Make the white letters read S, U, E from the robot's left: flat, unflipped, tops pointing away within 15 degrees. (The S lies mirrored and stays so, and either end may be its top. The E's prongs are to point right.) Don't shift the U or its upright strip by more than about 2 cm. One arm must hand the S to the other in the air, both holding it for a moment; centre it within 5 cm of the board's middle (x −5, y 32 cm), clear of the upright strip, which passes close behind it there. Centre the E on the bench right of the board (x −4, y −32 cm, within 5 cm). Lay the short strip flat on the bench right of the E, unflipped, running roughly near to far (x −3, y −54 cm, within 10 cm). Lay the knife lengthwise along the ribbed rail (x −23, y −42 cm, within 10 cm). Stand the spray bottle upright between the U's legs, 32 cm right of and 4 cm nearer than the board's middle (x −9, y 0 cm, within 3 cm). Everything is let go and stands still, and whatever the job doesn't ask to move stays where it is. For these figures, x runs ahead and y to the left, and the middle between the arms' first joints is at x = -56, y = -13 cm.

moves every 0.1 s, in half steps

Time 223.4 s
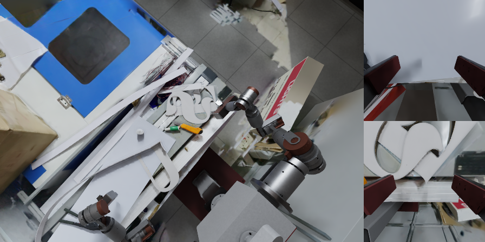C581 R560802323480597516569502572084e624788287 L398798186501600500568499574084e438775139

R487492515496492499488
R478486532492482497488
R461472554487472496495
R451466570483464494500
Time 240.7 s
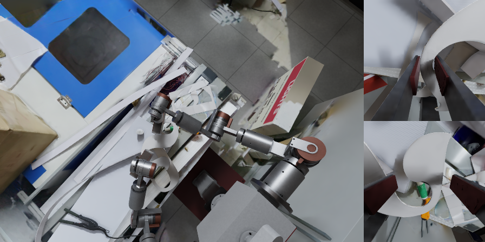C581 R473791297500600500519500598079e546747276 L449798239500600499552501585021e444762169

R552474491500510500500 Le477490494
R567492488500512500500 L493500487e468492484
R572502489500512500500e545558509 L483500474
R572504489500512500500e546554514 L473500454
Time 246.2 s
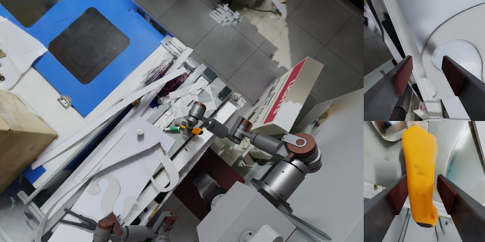C581 R516814293500600499538501592039e583782275 L409811153501600501445500583044e472784149

R521458522500456500490 L480440502
R528476532501442499490 L467442507e436480509
R532494536500432500490 L457448508e433476509
R538500539500432500490 L459456506
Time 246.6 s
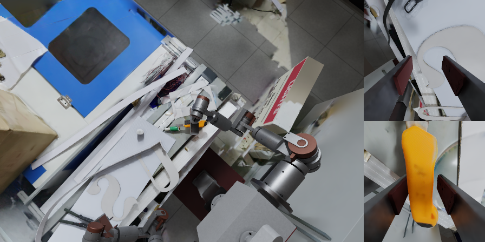C581 R522809299500600499492501600039e587780287 L402799155500600500445500583044e460780151

R537500542500434500490 L466464505
R543500530500434500490 L480482502
R552500522501434501490 L494496500
R562504495500456500490
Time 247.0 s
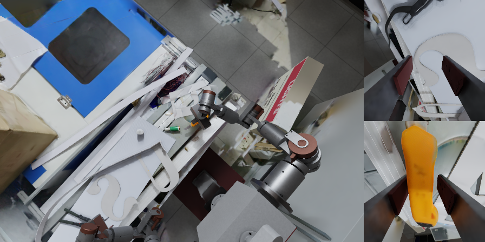C581 R532809304499600500446500584039e598779297 L399796155500600501445499583044e455777153

R568510470501482499490 Le507496513
R569512459500488500490 Le507494516
R569510456500490500490
R562526460500492500490e568518490
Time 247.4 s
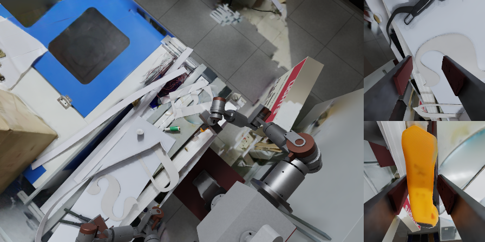C581 R546812296499600500438499578039e611784295 L399796155500600500445500584044e456777154

R554544464499492499490e572516489
R534558481
R513566493
R504552499
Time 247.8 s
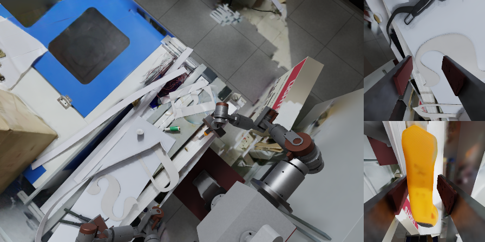C581 R551823292499600499436500576039e622787292 L399796155500600500445500583044e456777154

R501538499 Le505494514
R501528499 Le505494514
R501522499
R501512499
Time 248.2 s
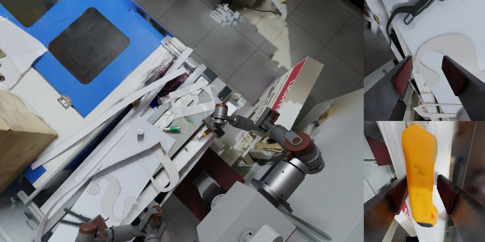C581 R551829292499600499436500577039e625788290 L399796155500600500445500584044e456776156

hold
hold
hold
hold
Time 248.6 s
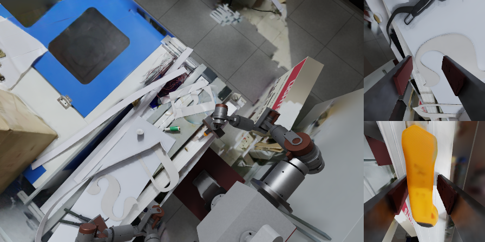C581 R551829292499600499436500577039e625788290 L399796155500600500445500583044e456776156

hold
R500500500500500500520
R499500501500500500520
R500500500500500500514
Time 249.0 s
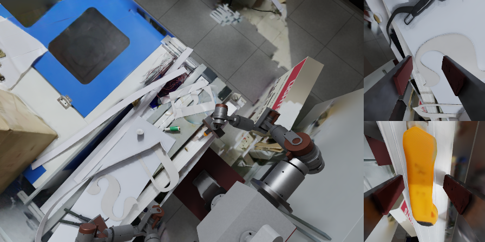C581 R551829292499600499436500577058e625788290 L399796155500600500445500583044e457776156

hold
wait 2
R500474500500502500500
R500450500501504499500
R499418501501504499500
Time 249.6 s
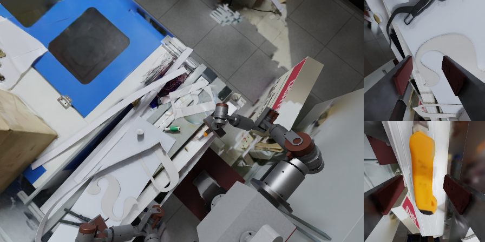C581 R552822292501600500437501578058e621786292 L399796155500600500445500583044e457776156

R497394500501506499500
R472394502503512494500
R449402502503516492500
R415436499503522492500
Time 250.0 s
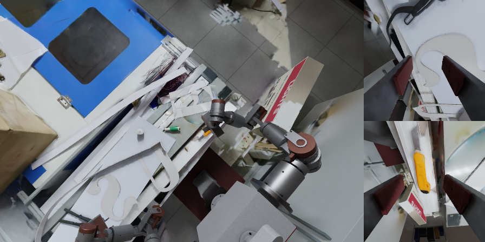C581 R545801292506600501446502584058e599780296 L399796155500600500445500583044e457776156

R391468497506528489500e377452505
R383478497506530489500e381444501
R381480498506528489500
R383482497504528487500
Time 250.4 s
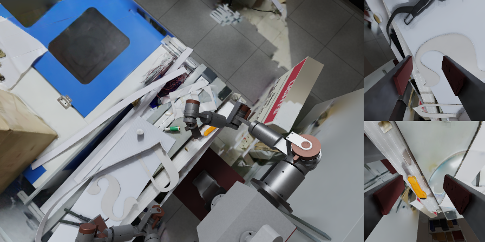C581 R524797292515599502464503593058e577771295 L399796155500600500445500583044e457776156

R383482494504530487500
R383482494506530486500
R383482494504528487500
R390490495506526489500
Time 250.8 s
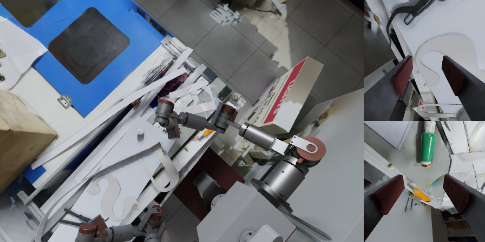C581 R496795291527596501490502599058e552751287 L399796155500600500445500583044e457776156

R400500494504524490500
R442520495503514494500
R477536497
R493524498
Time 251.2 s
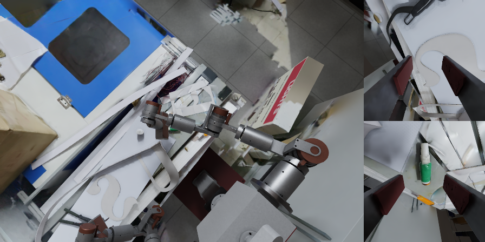C581 R485799290530595500499500600058e542739281 L399796155500600500445500583044e457776156

R499504501
hold
hold
hold
R507520504499498499492
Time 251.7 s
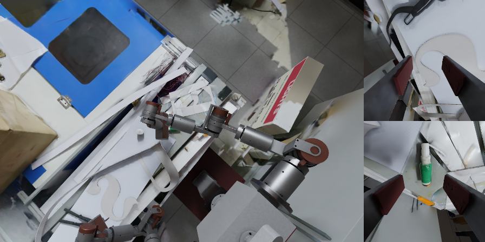C581 R485800290530595500498500600056e542739281 L399796155500600500445500583044e457776156

R515542510499496499492
R521556507
R521558505
R517548503
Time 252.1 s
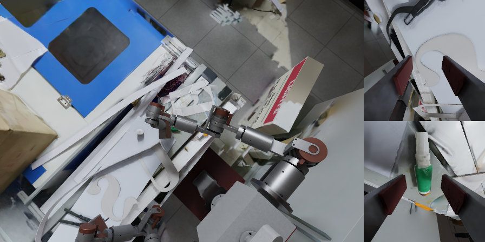C581 R489811292531595500497501600051e546745281 L399796155500600500445500583044e457776156

R513536502
R510526499
R508522500
R504512501
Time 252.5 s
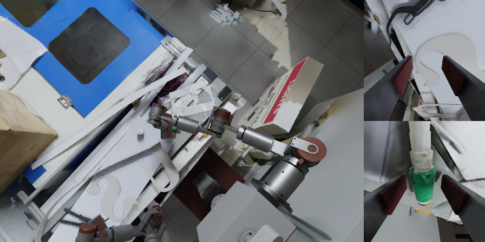C581 R490816292531595500497501600051e548749281 L399796155500600500445500583044e457776156

hold
hold
hold
R500500500500498500460
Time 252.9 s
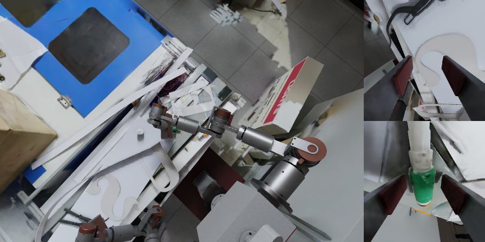C581 R491816292531595500497501600042e548749281 L399796155500600500445500583044e457776156

R500500500500500500460
R500500500500500500469
R500500500500500500472
R500500500500500500472
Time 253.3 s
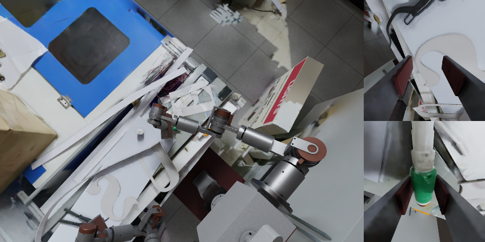C581 R491816292531595500496501600029e548750281 L399796155500600500445500583044e457776156

R500500500500500500472
R499484499501502507490
R499470499504502513490
R500446500505504523490
R497424500505508531490
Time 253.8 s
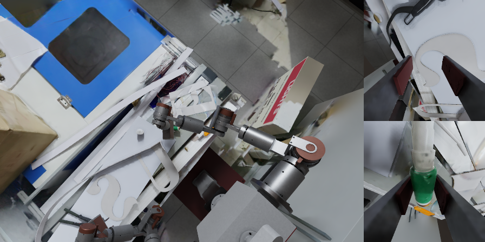C581 R490807292517598503499497600029e554756283 L399796155500600500445500583044e457776156

R489412488509510544490
R478408474510512554490
R465434453510512557490
R453456434510512557490
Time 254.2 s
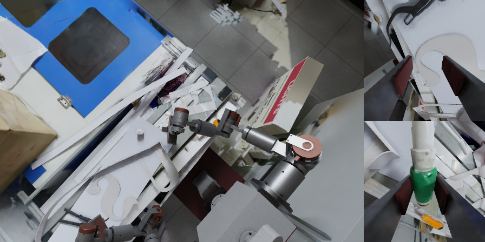C581 R484790285478597511512492599029e564767280 L399796155500600500445500583044e457776156

R443478418510512557490
R435494410512512558490
R435500404510512557490
R434498403510512557490e560550442
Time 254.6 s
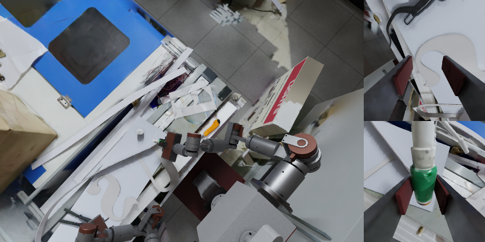C581 R469788266440577523526492596029e575780265 L399796155500600500445500583044e457776156

R435500401510512557490e557542447
R434498403513510557490
R437512406513510554490
R438524407512510553490
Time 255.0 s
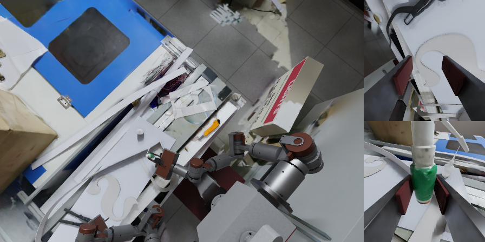C581 R454788247417543536539498592029e586787252 L399796155500600500445500583044e457776156

R461556437508506534490
R482582464505502517490
R492572486504502507490
R499554499
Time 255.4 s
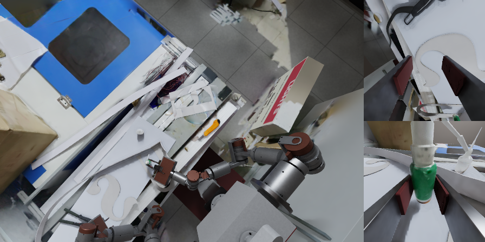C581 R450803240413531539541500591029e590789245 L399796155500600500445500583044e457776156

R501526499
R500506500
hold
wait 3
R500510500
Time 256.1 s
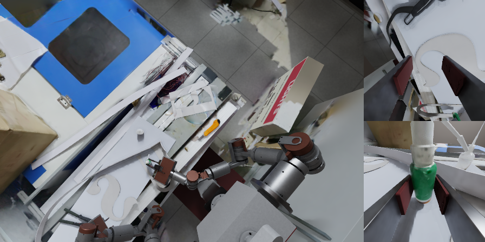C581 R450805240413531539541500591029e591789244 L399796155500600500445500583044e457776156

R501518499
R500518500
R500520500e513502482
R500510500e510502482
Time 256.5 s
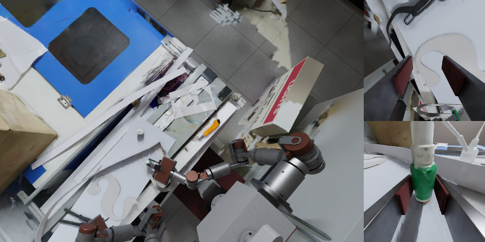C581 R450809239413530539541500591029e591790243 L399796155500600500445500583044e457776156

hold
hold
hold
R501500501500500500540
R501500501500500500540
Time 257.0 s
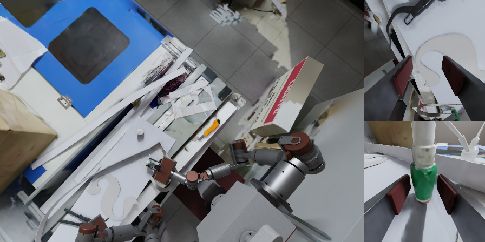C581 R450809239413530539541500591051e592790242 L399796155500600500445500583044e457776156

R500502500500500500539
R500500500500500500515
hold
hold
